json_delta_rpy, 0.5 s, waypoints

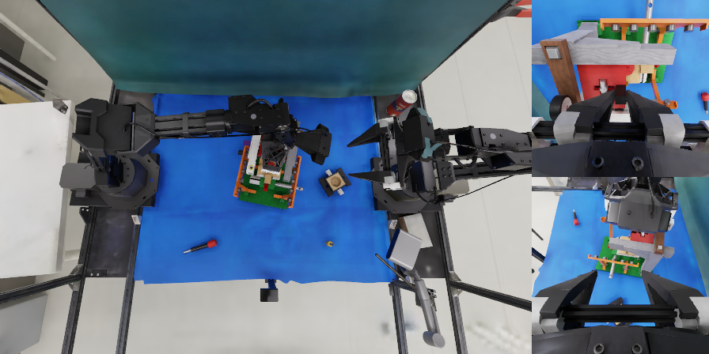R 4 -198 301, 1 81 -59, 100 0 2, 64. L 49 -18 200, 0 1 -100, -98 18 1, 15. Camera -147 15 801, 21 -2 -98, 2 -100 2

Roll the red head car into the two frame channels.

{"right": {"position": {"x": 0.0, "y": -0.1, "z": -0.3}, "grip": 1.00}, "left": {"position": {"x": 17.2, "y": -3.0, "z": 0.1}, "rotation": {"roll": -0.4, "pitch": -0.3, "yaw": 0.1}, "grip": 0.00}}
